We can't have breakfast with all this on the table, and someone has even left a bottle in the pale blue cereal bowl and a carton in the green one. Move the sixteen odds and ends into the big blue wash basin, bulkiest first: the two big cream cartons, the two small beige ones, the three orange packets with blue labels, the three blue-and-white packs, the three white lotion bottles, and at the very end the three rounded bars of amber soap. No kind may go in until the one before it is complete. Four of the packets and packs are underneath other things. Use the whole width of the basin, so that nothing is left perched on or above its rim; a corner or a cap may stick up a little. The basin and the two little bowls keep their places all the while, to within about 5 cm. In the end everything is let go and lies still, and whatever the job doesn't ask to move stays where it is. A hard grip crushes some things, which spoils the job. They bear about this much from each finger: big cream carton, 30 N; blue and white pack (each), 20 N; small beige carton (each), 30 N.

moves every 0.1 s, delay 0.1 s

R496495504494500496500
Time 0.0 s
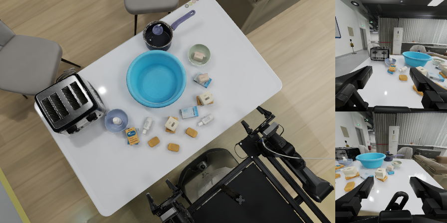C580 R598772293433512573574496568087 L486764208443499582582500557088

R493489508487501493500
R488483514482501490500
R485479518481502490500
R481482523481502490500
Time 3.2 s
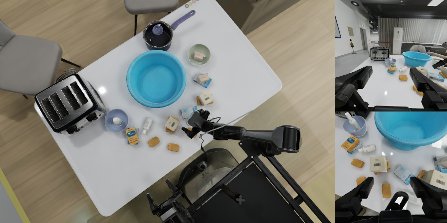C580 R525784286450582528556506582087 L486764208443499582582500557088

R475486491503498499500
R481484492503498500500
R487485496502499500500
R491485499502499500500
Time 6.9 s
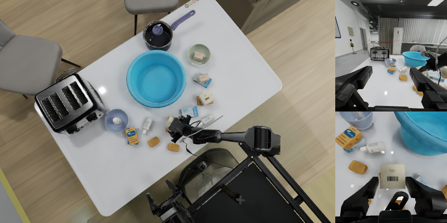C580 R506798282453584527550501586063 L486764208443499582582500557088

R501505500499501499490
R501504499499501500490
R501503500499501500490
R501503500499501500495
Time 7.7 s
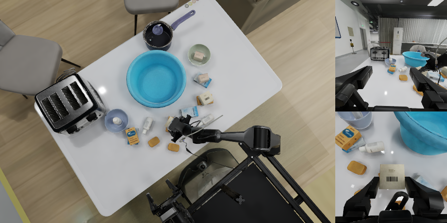C580 R506799283453584527551501586058 L486764208443499582582500557088

R495450510501500503500
R492446514503499504500
R490447516504498504500
R492461511503498503500
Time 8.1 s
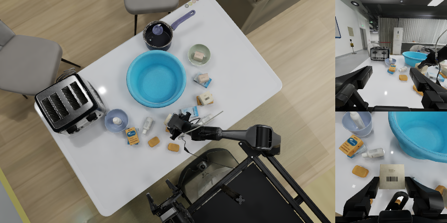C580 R504790286453584527552502585058 L486764208443499582582500557088

R496473506502498503500
R498483502
R498485501
R498485500502499502500
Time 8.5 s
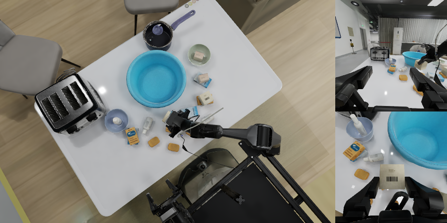C580 R503786288452584527551501586058 L486764208443499582582500557088

R498485500502499502500
R498486500
R498488500
R498491500
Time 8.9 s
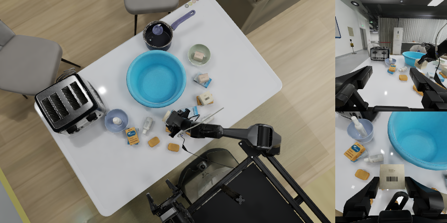C580 R503784288452583528551501586058 L486764208443499582582500557088

R499495499
hold
hold
hold
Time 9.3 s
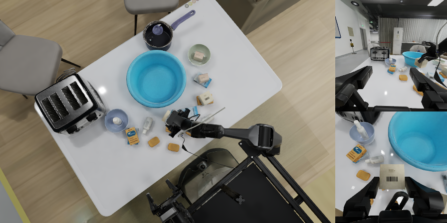C580 R503782288451582528551501586058 L486764208443499582582500557088

hold
R498480506501499504500
R496460511502498509500
R490449524503496512500
R486447536504496513500
R484463542504497512500
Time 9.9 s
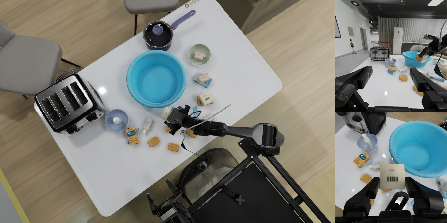C580 R500771293443577529548502588058 L486764208443499582582500557088

R483479542503497510500
R480491541502497509500
R483499527500497507500
R482504527500497507500
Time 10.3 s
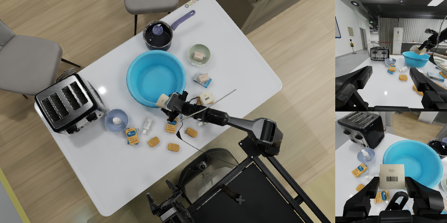C580 R496763306436571530545502589058 L486764208443499582582500557088

R479506530501497509500
R476507538502497511500
R481504530501499509500
R481507529501499510500
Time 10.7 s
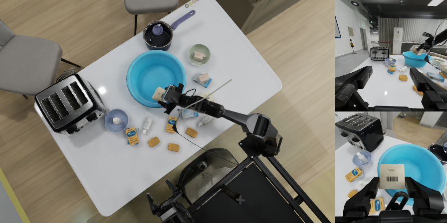C580 R492767316432568529541502591058 L486764208443499582582500557088

R480508529501499511500
R477511533502498513500
R477514536502498513500
R477515536502499513500
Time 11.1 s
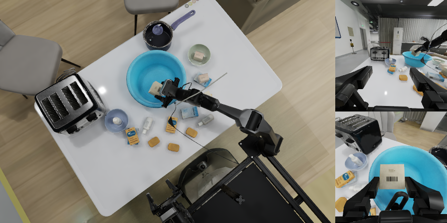C580 R487774325428564528538503592058 L486764208443499582582500557088

R478513535503500514500
R479514533502501514500
R479514532502501513500
R483509527502502512500
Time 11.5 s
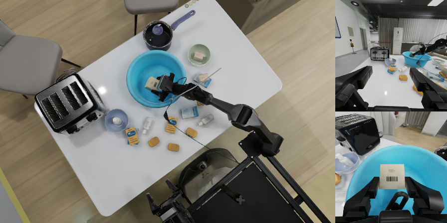C580 R481786334423558527535503594058 L486764208443499582582500557088

R484506523502503512500
R485502520502503512500
R488495517501504512500
R490493514500504510500
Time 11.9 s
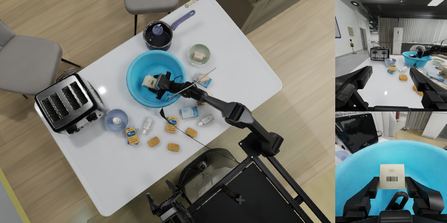C580 R477796339420554527533502594058 L486764208443499582582500557088

R492492513500504509500
R492491512499504508500
R494488511499504508500
R496487509499504507500
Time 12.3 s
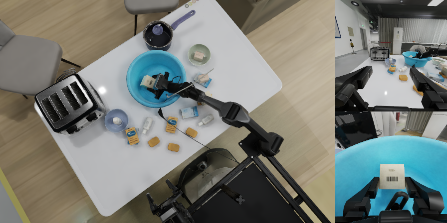C580 R474800341420553527533502594058 L486764208443499582582500557088

R497487508499504507500
R497487508498504507500
R496487508498504507500
R496489508498504507500
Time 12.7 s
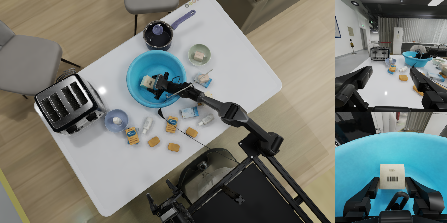C580 R474802341420553527533502594058 L486764208443499582582500557088

R497489508498504506500
R498489507498504506515
R499489506498504505515
R499489505498503505509
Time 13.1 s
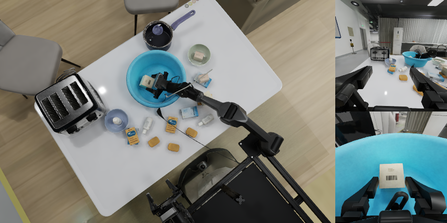C580 R473802342419552528534502594067 L486764208443499582582500557088

R499489505498503505500
R499488505498503505500
R499489505498503505500
R499490504499502505500
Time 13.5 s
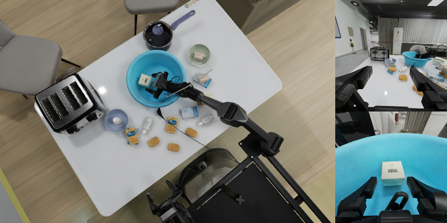C580 R473802342419552528535503594072 L486764208443499582582500557088

R500491504499502503500
R500494502
R501496500
R500497500
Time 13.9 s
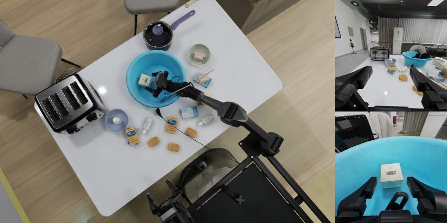C580 R473801343418549529537506593072 L486764208443499582582500557088

R500497500
R500497499
hold
hold
